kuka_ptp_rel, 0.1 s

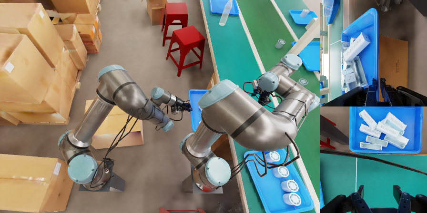R joints 38 -88 109 -110 -90 37, 403 -598 198, 0 0 -100, 100 3 0, 64. L joints 38 -42 108 -200 -118 -64, 440 -249 6, 0 -77 -64, -1 64 -77, 12. Camera -130 -31 1015, 50 -1 -86, 1 -100 2

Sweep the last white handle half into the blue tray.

R: GRIP(63.8)
L: PTP_REL {A1 -0.23, A2 -1.24, A3 -0.46, A4 1.60, A5 0.16, A6 -0.19}
L: GRIP(0.0)
